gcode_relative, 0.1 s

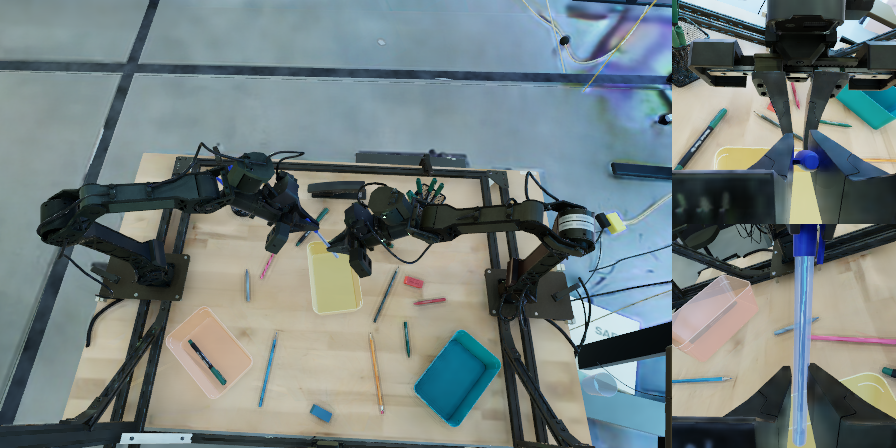R 43 9 181, -15 86 -48, 95 -2 -32, 7. L 64 55 244, -15 -87 -47, -95 0 31, 8. Camera -298 -6 1039, 42 1 -91, 5 -100 1

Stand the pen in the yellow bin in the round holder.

T1 G91 G1 X0.0 Y0.0 Z0.0 A0.1 B-0.2 C0.2 S0.0
T2 G91 G1 X0.2 Y0.0 Z-1.1 A0.0 B0.2 C0.0 S0.0
